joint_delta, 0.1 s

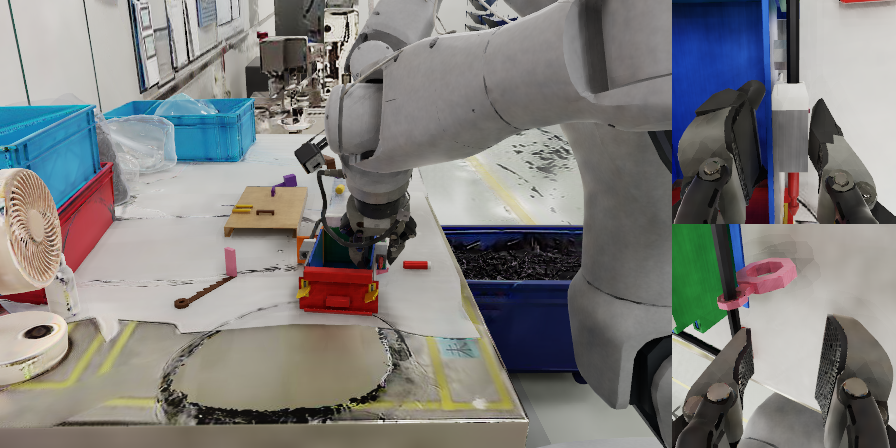R joints 54 -64 -68 -112 94 6 24, 378 -94 53, 7 51 -86, -12 -85 -51, 36. L joints -20 -48 24 -103 12 -38 -34, 373 59 56, -7 -50 -87, -99 14 0, 22. Camera 447 791 400, -2 -93 -38, -100 2 0

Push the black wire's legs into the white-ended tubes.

R495493508503508504497501 L500500500500500500500478
